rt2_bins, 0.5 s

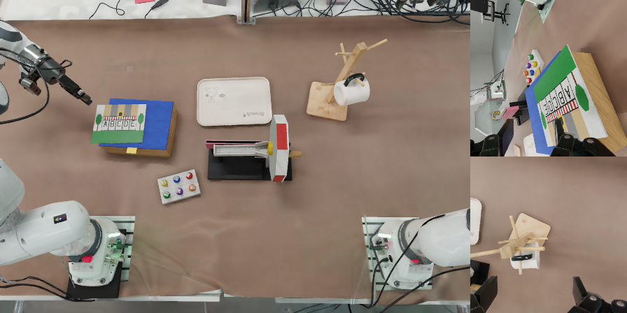R 573 -434 470, 1 5 -100, 19 -98 -4, 86. L 465 560 184, -50 -73 -47, 25 40 -88, 50. Camera -43 27 1046, 32 1 -95, 0 -100 -1

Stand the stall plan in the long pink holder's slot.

0 128 128 128 128 128 128 0 133 143 107 85 140 183 107
